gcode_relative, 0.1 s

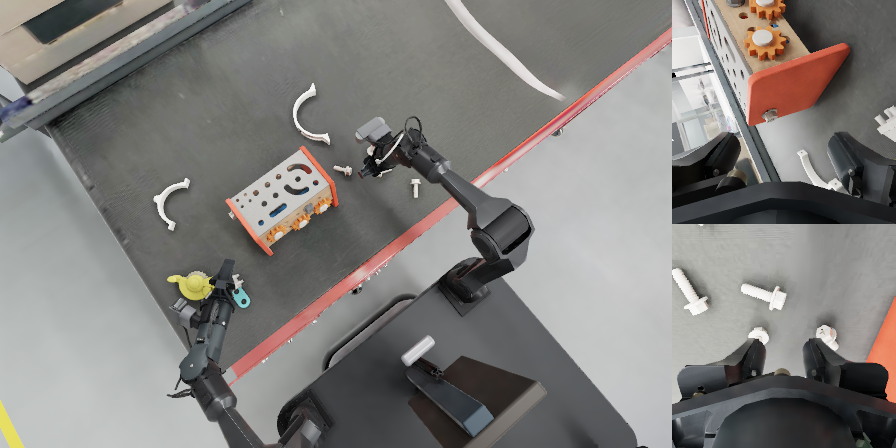R 396 -298 102, 31 -3 -95, 6 100 -1, 32. L 383 186 171, 65 -60 -47, -19 46 -87, 71. Camera 165 47 1021, 18 -15 -97, -64 -77 1

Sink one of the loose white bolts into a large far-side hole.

T1 G91 G1 X4.1 Y-5.4 Z-0.9 A-0.1 B-0.5 C0.3 S32.7
T2 G91 G1 X0.0 Y0.0 Z0.0 A0.0 B0.0 C0.0 S72.3
